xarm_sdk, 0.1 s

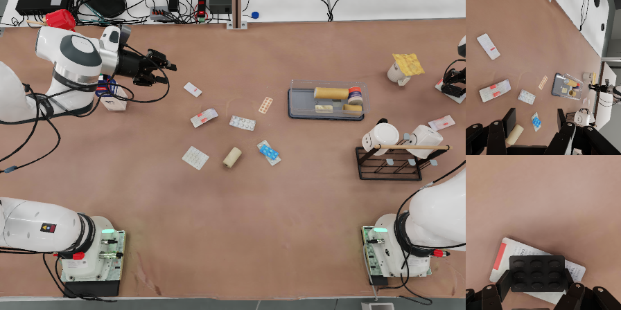R 596 -905 10, 0 0 -100, -39 -92 0, 73. L 485 236 289, 20 -74 -64, 18 -61 77, 63. Camera -85 18 1038, 36 1 -93, 0 -100 -2
right.set_servo_cartesian([596.2, -905.0, 9.5, -179.8, -0.1, -23.1])
right.set_gripper_position(704)
left.set_servo_cartesian([484.6, 235.5, 289.3, 129.8, 0.4, 15.7])
left.set_gripper_position(600)

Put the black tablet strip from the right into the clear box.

right.set_servo_cartesian([594.4, -903.6, 10.9, -179.9, 0.4, -23.1])
right.set_gripper_position(315)
left.set_servo_cartesian([484.5, 235.7, 289.3, 129.8, 0.5, 15.7])
left.set_gripper_position(596)
